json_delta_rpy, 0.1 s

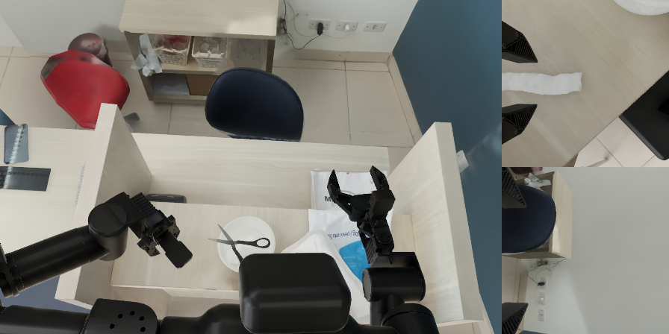R 480 -214 403, 96 17 -24, 17 -99 -3, 103. L 267 286 295, 0 0 -100, -72 69 0, 52. Camera -2 58 1432, 41 0 -91, 5 -100 2

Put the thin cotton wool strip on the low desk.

{"left": {"position": {"x": 0.6, "y": 0.1, "z": -1.7}, "grip": 0.49}}
